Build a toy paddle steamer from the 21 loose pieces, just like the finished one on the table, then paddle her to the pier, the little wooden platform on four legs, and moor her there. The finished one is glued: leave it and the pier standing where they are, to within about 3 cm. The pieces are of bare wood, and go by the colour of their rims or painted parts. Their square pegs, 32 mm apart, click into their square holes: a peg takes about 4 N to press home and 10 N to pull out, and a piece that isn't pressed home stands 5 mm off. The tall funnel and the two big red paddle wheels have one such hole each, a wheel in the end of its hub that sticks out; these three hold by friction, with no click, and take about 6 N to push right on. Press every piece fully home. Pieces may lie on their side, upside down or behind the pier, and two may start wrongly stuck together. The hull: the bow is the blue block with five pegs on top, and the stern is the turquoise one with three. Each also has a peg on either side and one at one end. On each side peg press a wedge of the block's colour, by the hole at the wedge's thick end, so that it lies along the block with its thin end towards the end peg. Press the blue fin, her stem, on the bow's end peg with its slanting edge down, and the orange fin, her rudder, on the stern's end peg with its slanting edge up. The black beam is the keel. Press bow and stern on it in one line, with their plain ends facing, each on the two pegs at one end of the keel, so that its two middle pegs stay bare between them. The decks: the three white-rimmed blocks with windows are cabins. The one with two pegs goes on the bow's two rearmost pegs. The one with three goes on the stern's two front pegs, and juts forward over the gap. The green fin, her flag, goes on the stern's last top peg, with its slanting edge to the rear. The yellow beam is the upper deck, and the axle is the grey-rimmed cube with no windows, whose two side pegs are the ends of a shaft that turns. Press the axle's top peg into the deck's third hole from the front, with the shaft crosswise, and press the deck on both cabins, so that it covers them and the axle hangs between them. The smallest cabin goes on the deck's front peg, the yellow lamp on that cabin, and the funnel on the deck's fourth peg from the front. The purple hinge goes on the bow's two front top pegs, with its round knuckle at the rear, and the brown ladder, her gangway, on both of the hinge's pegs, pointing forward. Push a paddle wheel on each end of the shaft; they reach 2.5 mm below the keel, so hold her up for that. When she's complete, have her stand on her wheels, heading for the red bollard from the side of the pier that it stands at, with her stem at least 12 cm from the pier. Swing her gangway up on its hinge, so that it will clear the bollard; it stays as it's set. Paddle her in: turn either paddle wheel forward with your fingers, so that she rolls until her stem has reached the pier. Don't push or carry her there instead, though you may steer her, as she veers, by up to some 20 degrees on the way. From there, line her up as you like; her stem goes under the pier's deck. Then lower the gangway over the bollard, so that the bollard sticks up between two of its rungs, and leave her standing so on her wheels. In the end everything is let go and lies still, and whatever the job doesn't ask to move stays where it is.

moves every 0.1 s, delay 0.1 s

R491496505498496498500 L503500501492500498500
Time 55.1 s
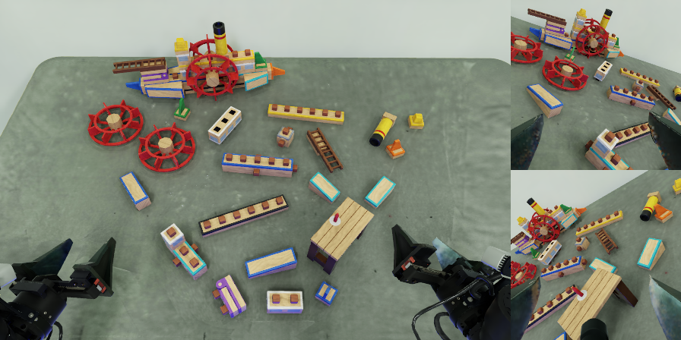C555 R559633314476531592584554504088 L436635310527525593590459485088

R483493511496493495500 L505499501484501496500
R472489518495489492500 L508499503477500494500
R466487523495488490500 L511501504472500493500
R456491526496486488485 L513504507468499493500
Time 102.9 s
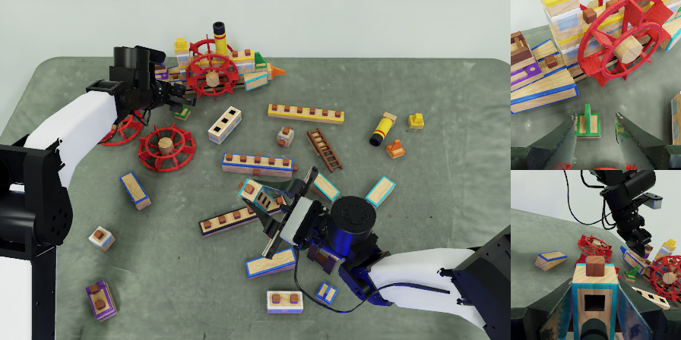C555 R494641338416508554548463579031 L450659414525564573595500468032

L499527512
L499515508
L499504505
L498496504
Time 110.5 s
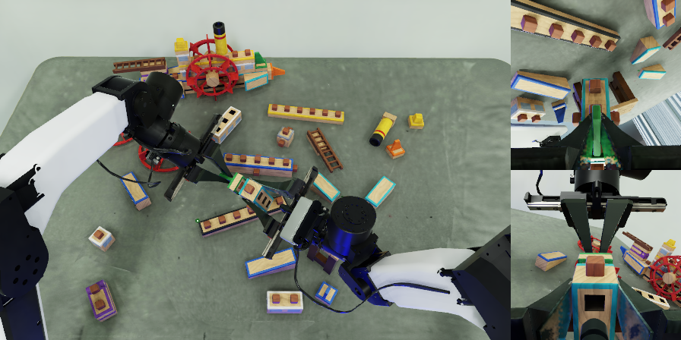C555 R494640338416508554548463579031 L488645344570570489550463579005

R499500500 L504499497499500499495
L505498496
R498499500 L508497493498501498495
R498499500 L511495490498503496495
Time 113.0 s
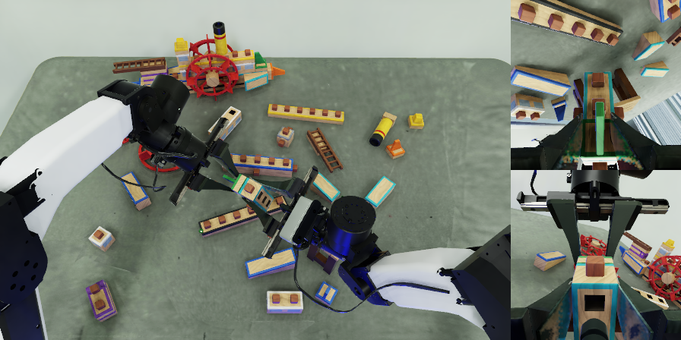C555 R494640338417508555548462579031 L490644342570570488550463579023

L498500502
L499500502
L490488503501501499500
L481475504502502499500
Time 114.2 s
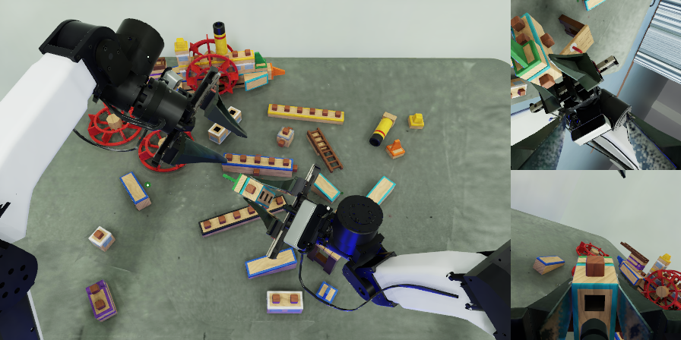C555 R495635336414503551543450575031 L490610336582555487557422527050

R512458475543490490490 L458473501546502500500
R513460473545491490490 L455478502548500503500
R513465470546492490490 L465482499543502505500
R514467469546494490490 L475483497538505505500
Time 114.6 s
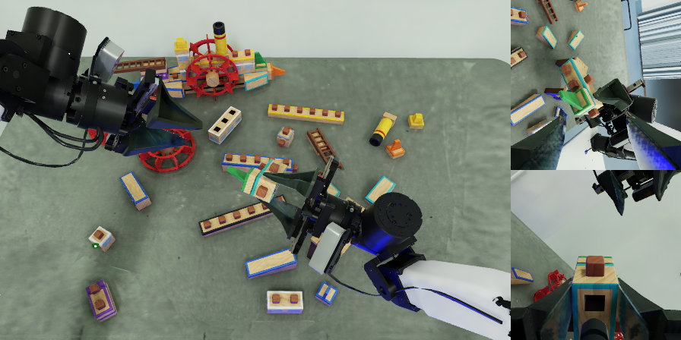C555 R500619327408488537528414543031 L475599333582554516557420482050

R514472467546495491490 L507487495522514500500
R514475467545495492490 L533489493509523495500
R513481469542496493490 L556492486497530490500
R512484471539497494490 L563495480489532488500
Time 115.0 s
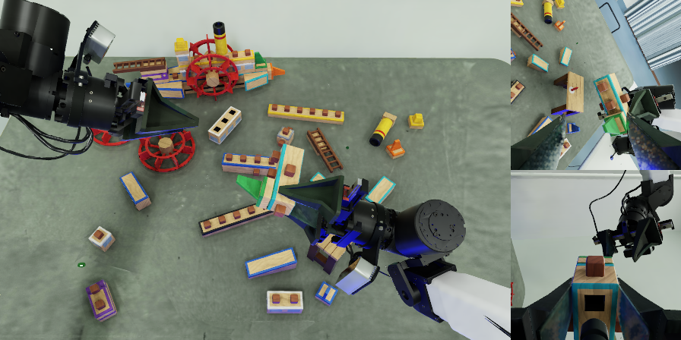C555 R506607313403480517517403485031 L482594331588548507545425452050

R510489476532498495490 L560494477489529488500
R509492481527499496490 L552498477489524489500
R505496490515500498490 L538501482493514493500
R502499497506501499490 L529502486496508496500
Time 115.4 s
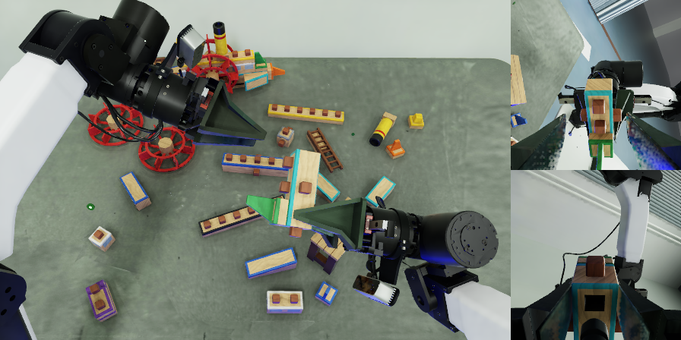C555 R509604305402480507514413453031 L503594323590535473520414454050

L515500494500503497500
R501501502 L507499498
R500501503 L501499501
R500501503 L501498500
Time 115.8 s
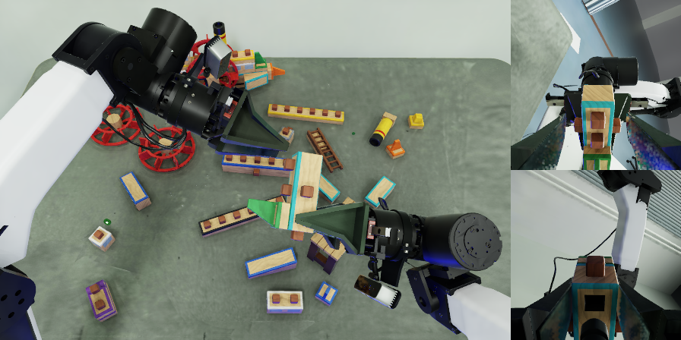C555 R509604305402481507514413452031 L506594322590534471518413454050

R500500502 L501498500
R501499502 L501498500
R501499502
hold
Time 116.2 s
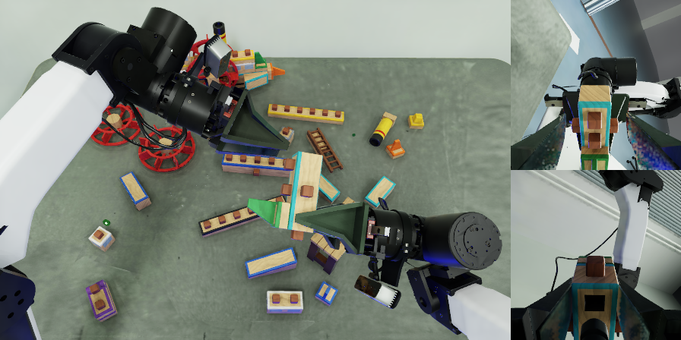C555 R509604305402481507513413452031 L506594322590533471517413454050

hold
hold
hold
L507505496500500499500
L514511492500500497500
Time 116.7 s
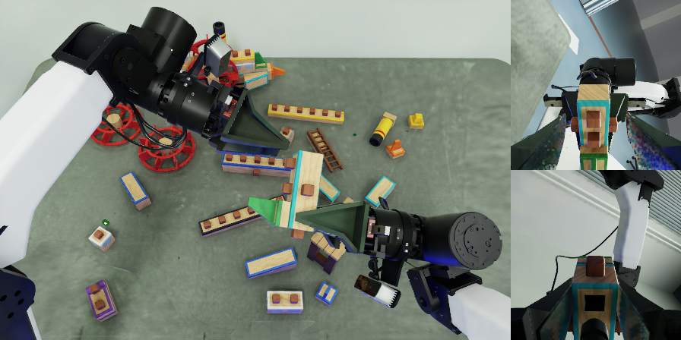C555 R509604305402481508513413452031 L507595322590532471517413454050

L521511491
L524507494
L519505497
L514505499
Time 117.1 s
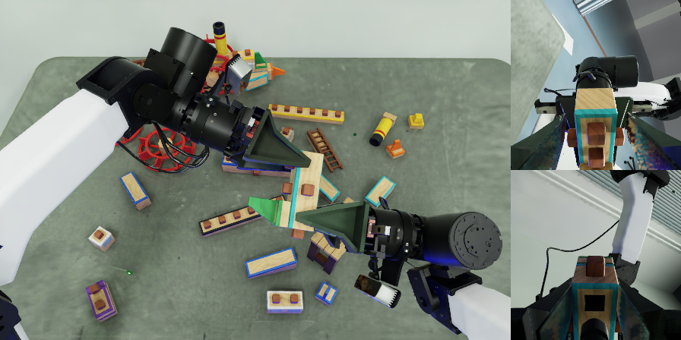C555 R509604305402481508513413452031 L515598318591530470513412454050

L506503501501498501460
L502502502501499501460
L500501502500499501463
L500501502500499501469
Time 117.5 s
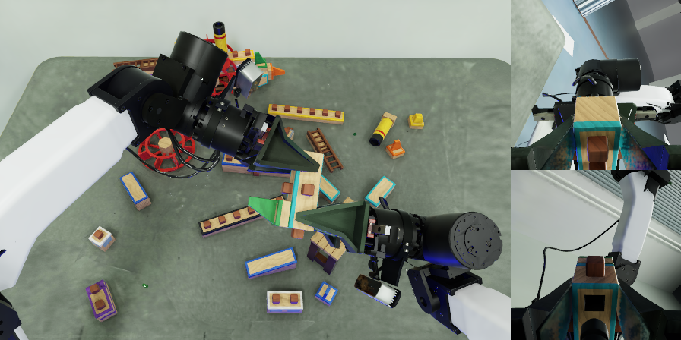C555 R509603305402481508513413452031 L516599318591530470514413453031

L500501502500499501469
L500501502500499501469
L500501502
L500502502
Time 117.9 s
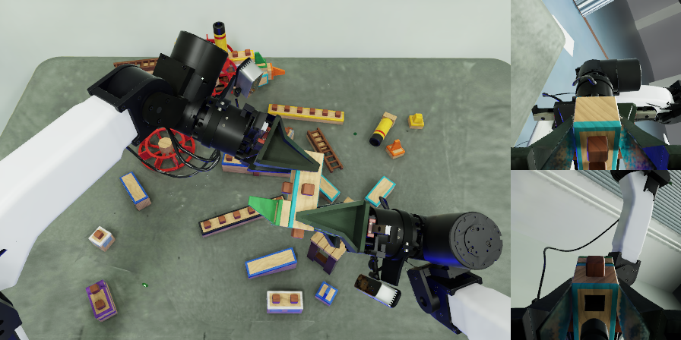C555 R509603305402480508513413452031 L516598318591530470514413454031

hold
L500501501
hold
R500501500501500500519
R500501500501500500519
R500500500500500500516
R499500499 L500498498
L500498497
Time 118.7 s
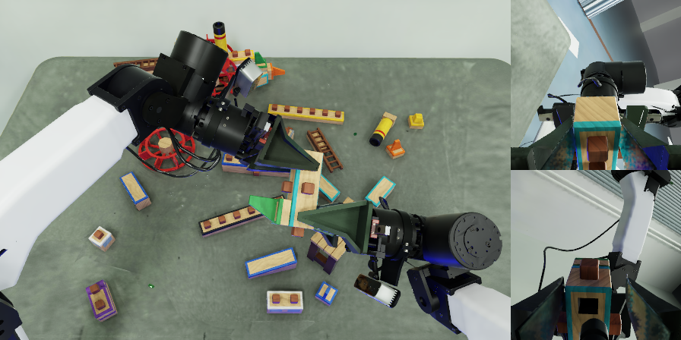C555 R509604305402480508513413452048 L516599319591532472517413453031

L500498497
L500498498
R510502500
R520503500
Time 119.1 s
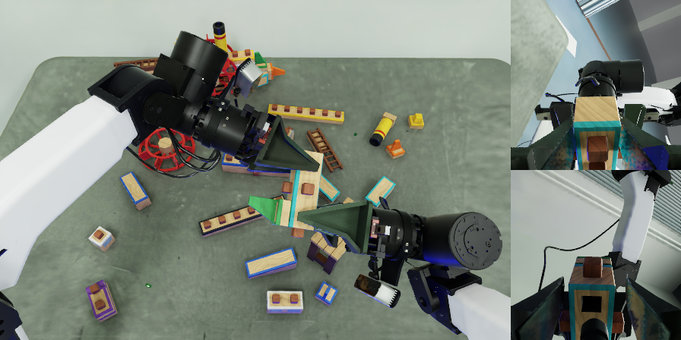C555 R510604306402480509513413452048 L516599318591531471515413454031

R522502505498500501500 L492498502505496503490
R520501511496501501500 L483496505510492506490
R513500531491507502509 L470504515504484510490
R508498548487511502509 L462514524494478513490
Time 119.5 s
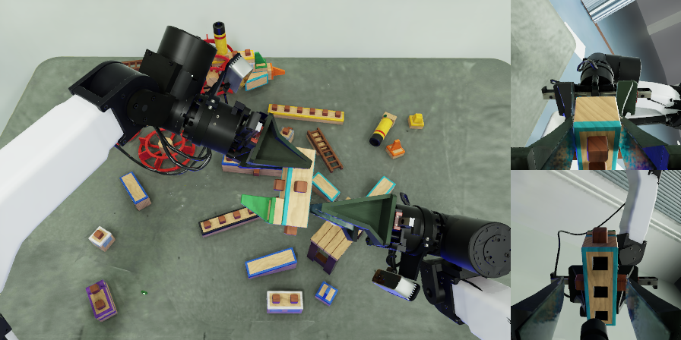C555 R517604310403479513513412454050 L512597319591536479521416450031

R506503564482515502506 L459526529483473513490
R506508571481518501500 L458532529477471512490
R508516572480520498500 L471541524475478511490
R510522572480521496500 L484549521475485510490
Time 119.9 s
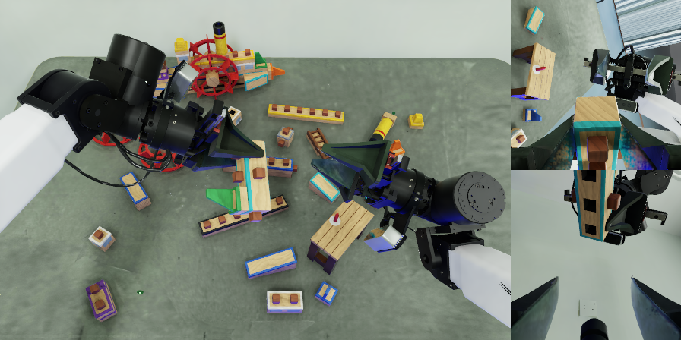C555 R519605337409484538506404473057 L496608330588548499547414483031

R513531568480521492500 L497561514474493509490
R515537565479521490500 L502566510474497509490
R519544558478520487500 L504563504476500507490
R522550553477520484500 L504556499477501506490
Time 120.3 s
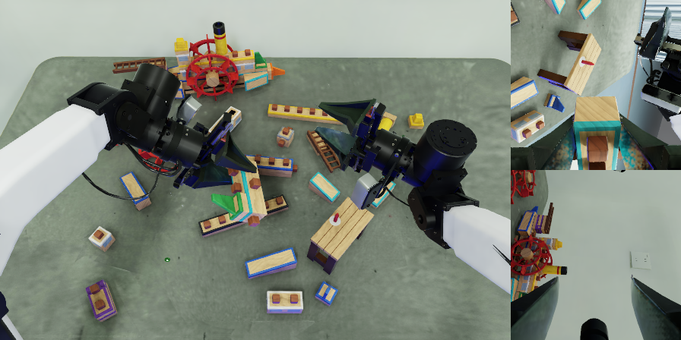C555 R523615359420504560492400496057 L496629334583555489556417510031

R527557543475518480500 L503544497481500504490
R530561535474517477500 L501537496484500504490
R534564522473514474500 L501519497490500502490
R536564511472512473500 L499508497495500501490
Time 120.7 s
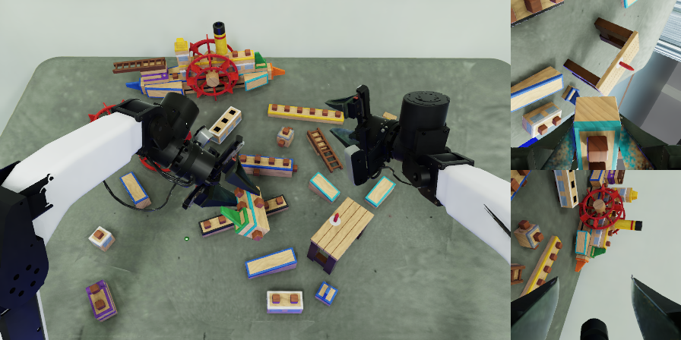C555 R533635375443542570470409530057 L497645334580555477560425527031

R540560497470508471500
R541556486469505470500
R542547474468500470500
R542541466467497470500
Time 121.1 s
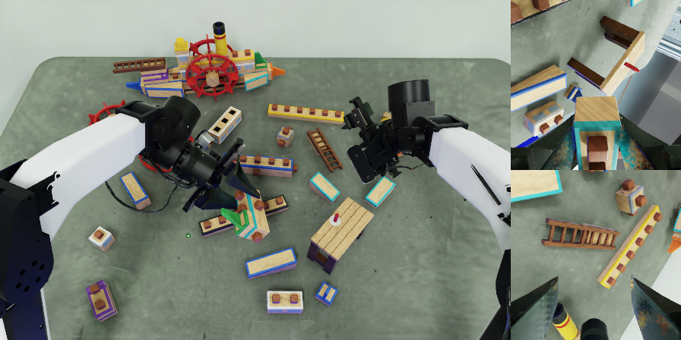C555 R550656374478585548443449564057 L497646334580555476560425529031

R539530462469495473500
R536522460471494477500
R526517469478494484500
R518518477483495489500
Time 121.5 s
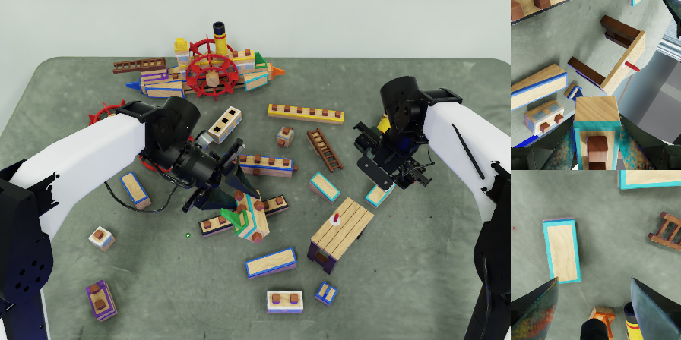C555 R564664362506598516430492571057 L497646333580555475560426529031

R507513488491496495500
R502507494496498499500
R499503498
R498502499
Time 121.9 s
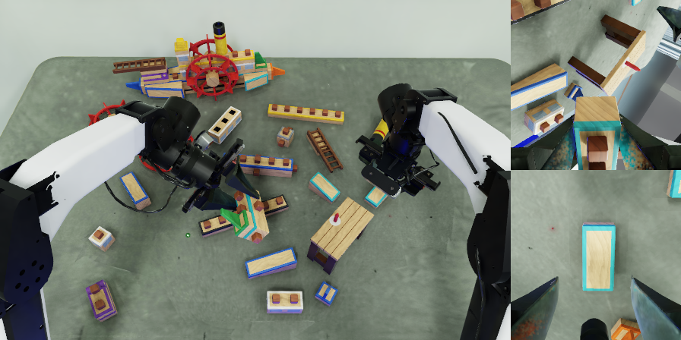C555 R566667359511599509428501570057 L497646333580555475560426529031

R498501500
R498501500
R498501500
R498501500
R498501500
R499502499
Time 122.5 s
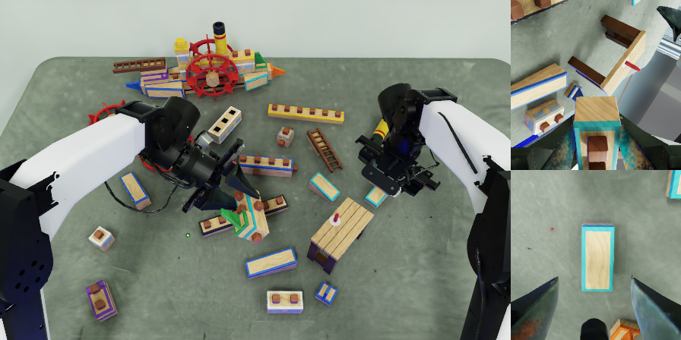C555 R566667359510599510428500569057 L497646333580555475560426529031

hold
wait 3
R501509503
R501518506501500499500
R501524506
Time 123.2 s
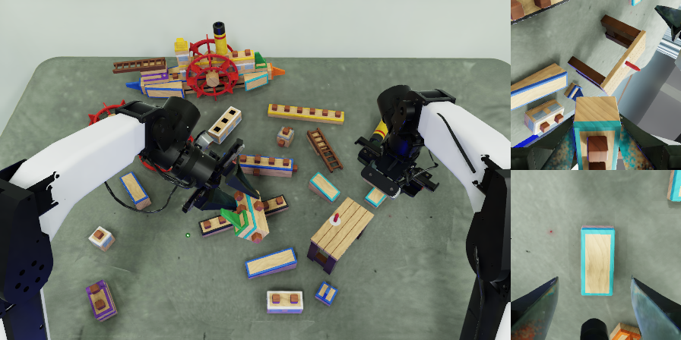C555 R566671359510599508428501569057 L497646333580555475560426529031

R501523506
R501517505
R501512504
R502505504502500499460
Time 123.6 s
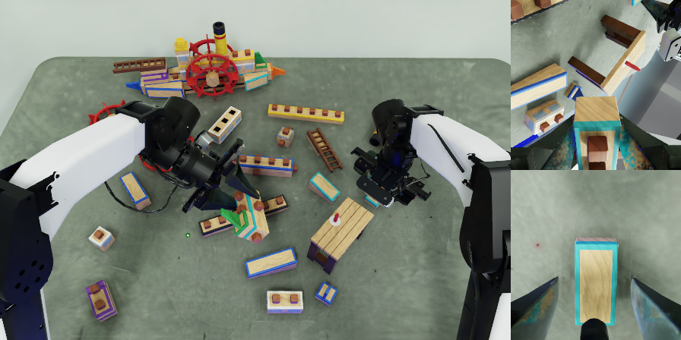C555 R566678360510599509428501569057 L497646333580555475560426529031

R502502503501500499460
R501500502501500499460
R501500502501500499470
R501499502501500499470
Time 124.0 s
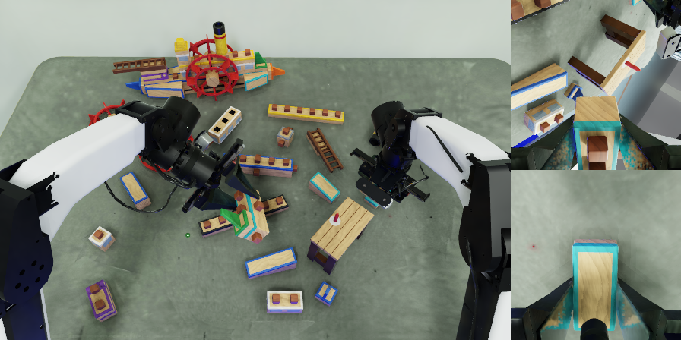C555 R566679360510599509428501569031 L497646333580555475560426529031

R501499502501500499470
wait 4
R499485501500500500490
R496470501500499501490
R482459497500494506490
R469455492499490510490
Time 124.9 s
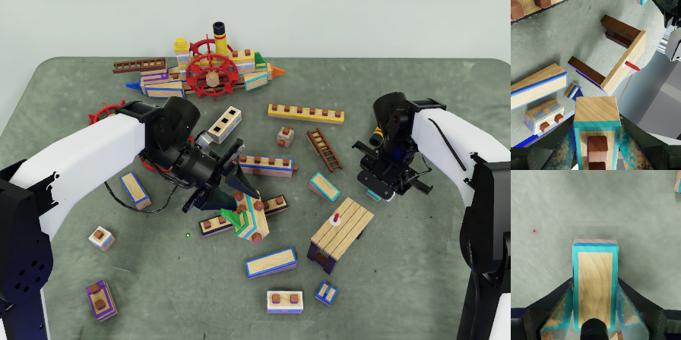C555 R565670362510599512427499568031 L497646333580555475560426529031

R454456487499484515490
R447457483499481517490
R445457479499480518490
R445456477500479518490
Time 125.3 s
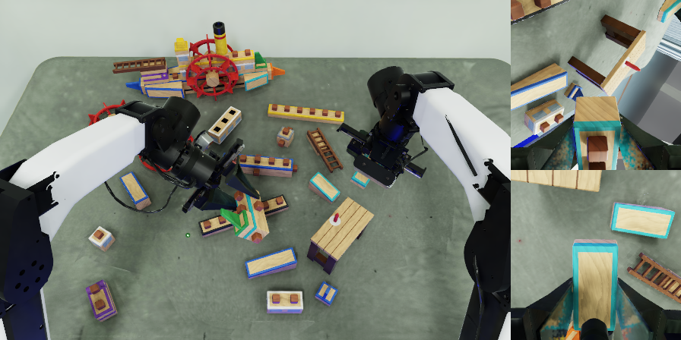C555 R547653359489599513415484551031 L497646333580555475560426529031

R446460472499479519490
R446463468498478519490
R444470463497477520490
R442475460497475521490
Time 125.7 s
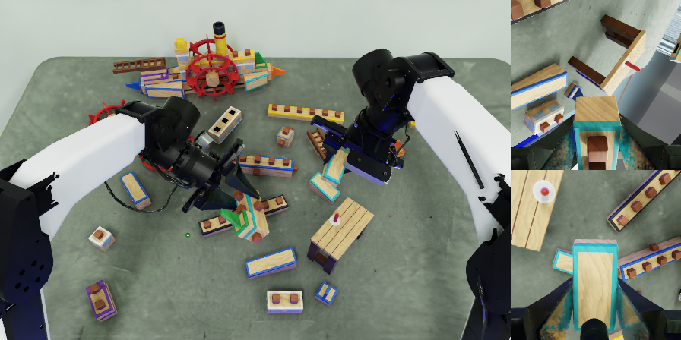C555 R528640349465594506410465527031 L497646333580555475560426529031

R445477459497476522490
R449478459497477521490
R459483465497482518490
R467489471497486514490
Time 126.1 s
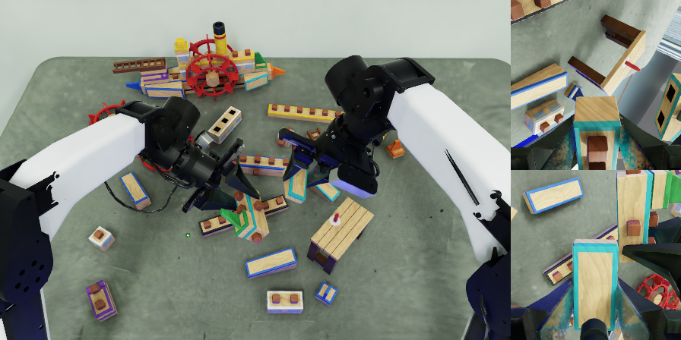C555 R509634335445583490417445503031 L497646333580555475560426529031

R476497480498492509490
R482503486499497506490
R489501492500499504490
R494496497499500503490
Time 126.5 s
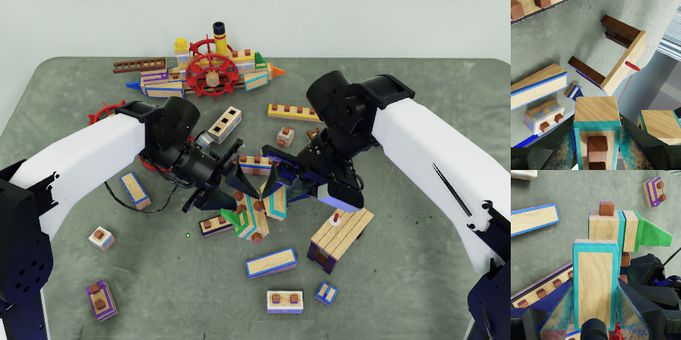C555 R503636330441579485420440497031 L497646333580555475560426529031

R497494498
R498495497498501502490
R499496496498501502490
R499496496498501502490
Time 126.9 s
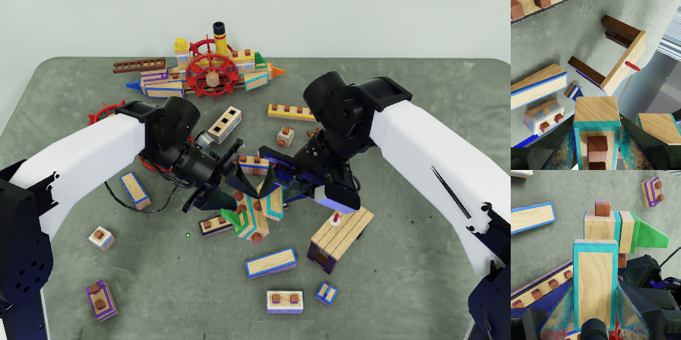C555 R502636329440579486421439497031 L497646333580555475560426529031

R499496498
R499498499
hold
hold
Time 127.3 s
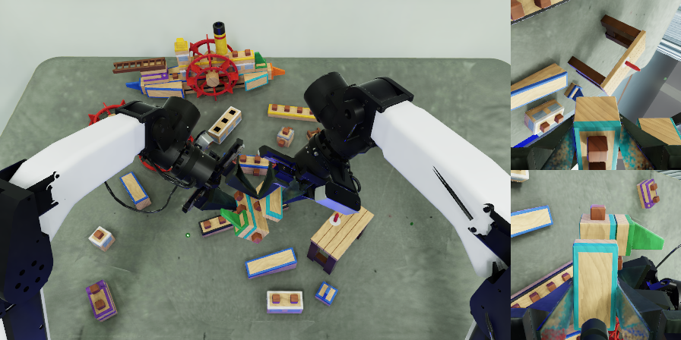C555 R502635329439578485422438498031 L497646333580555475560426529031

R499501497499499501490
R497502494498499501490
R496502495
R497502498
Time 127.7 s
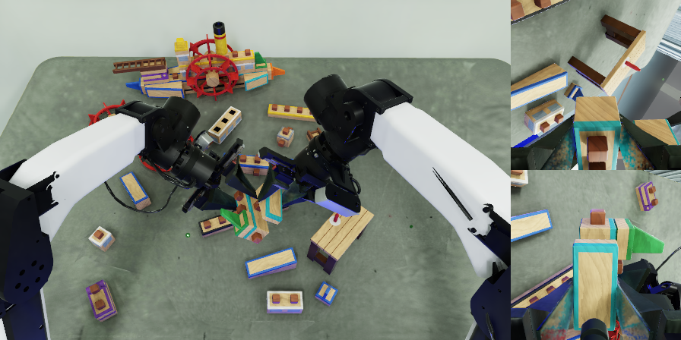C555 R502636328438577483422438499031 L497646333580555475560426529031

R498501499
hold
hold
hold
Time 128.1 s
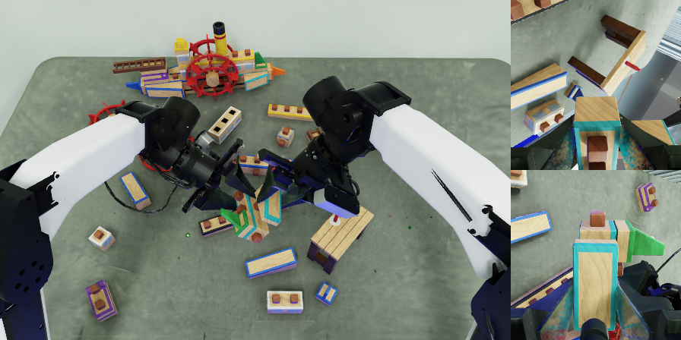C555 R501636328438577484422437499031 L497646333580555475560426529031

hold
R498500499
R498500499
hold
R499500499
hold
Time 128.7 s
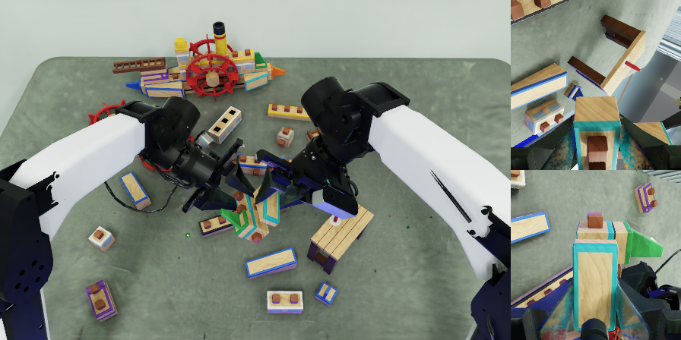C555 R501636327438577483422437499031 L497646333580555475560426529031

hold
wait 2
R500502500
R499503500
R499503500
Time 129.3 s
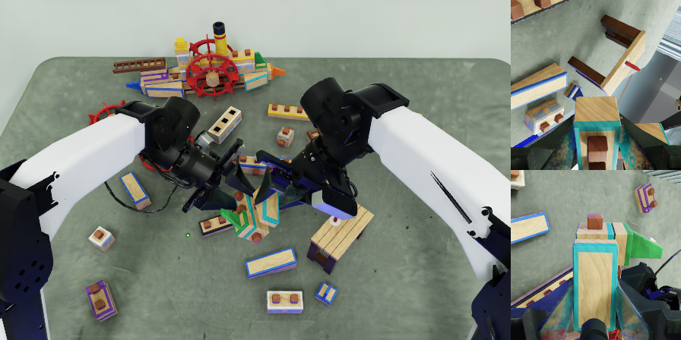C555 R501636327438577483422437499031 L497646333580555475560426529031

R498502500
R498502500
R498503499
R498504498 L502498501
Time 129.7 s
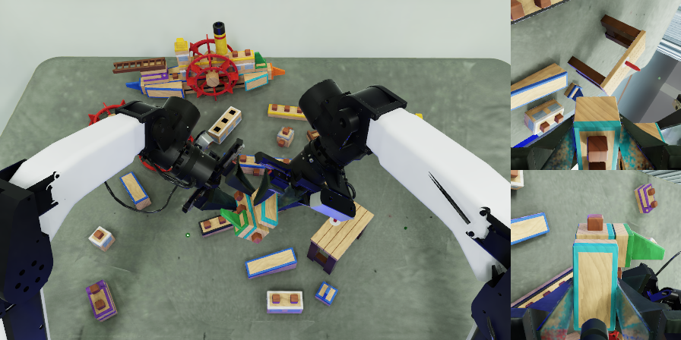C555 R500637327438577483422437499031 L497646333580555475560426529031

R498504498499499499490 L503495501500500498490
R498505496 L505491501501501496490
R497508494497499499490 L507488501501501494490
R496509494497499499490 L507487501501501494490
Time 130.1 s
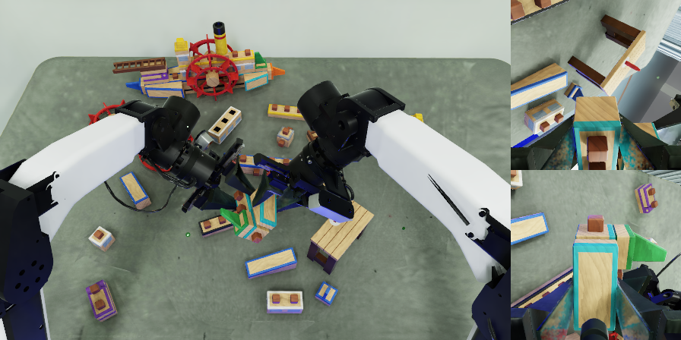C555 R499637327438577484423437499031 L497646333580555475560426530031

R496509493496499499490 L508485501502501493490
R497508494497499498490 L508486501501501493490
R498508494497499498490 L508486501501501493490
R499504497498499499490 L504494500501501496490
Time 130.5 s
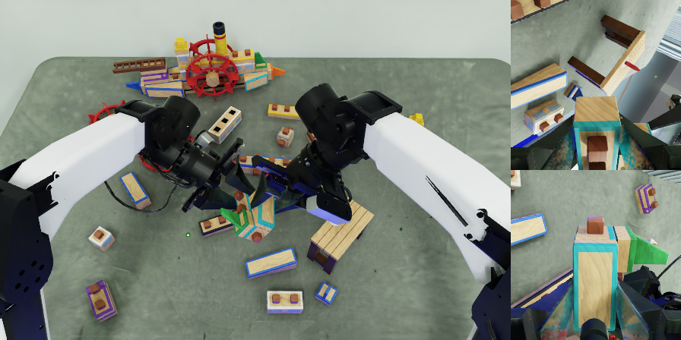C555 R499638326438577483422437499031 L497646333580555475560426530031

R500501500500500500490 L500502500500500500490
hold
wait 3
R500501500500500499519
R500501500500500499519
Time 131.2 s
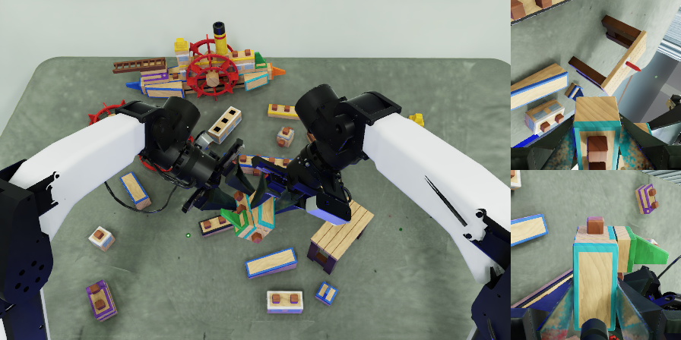C555 R499638326438577483422437499032 L497646333580555475560426530031

R500501500500500499517
hold
hold
hold
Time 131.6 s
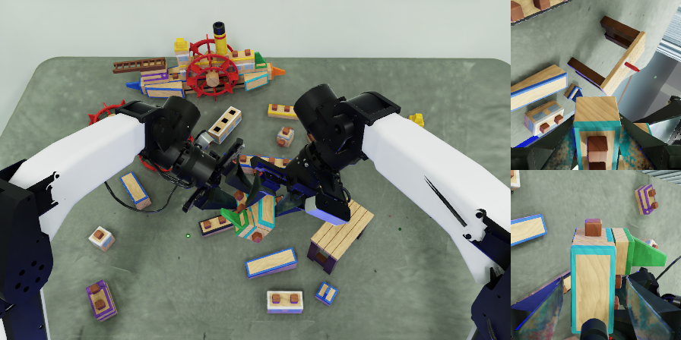C555 R499638326438577483422437498049 L497646333580555476560425529031

hold
R511490505499501500500
R521480510499503500500
R527485522496512500500
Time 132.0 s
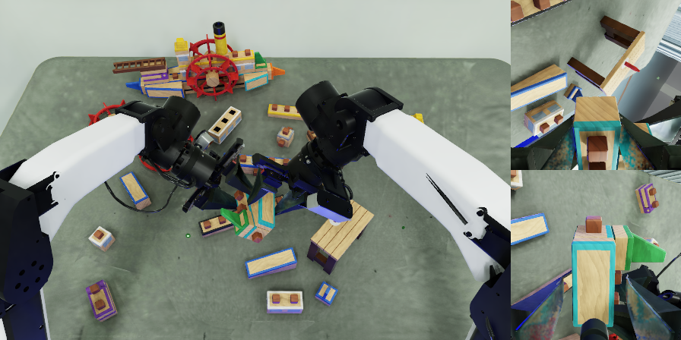C555 R502635329438577485422438501049 L497646333580555476560425529031

R526495530493520500500
R526511542490531501508
R525521551488538502508
R527526556487543504505 L510500498494501497490
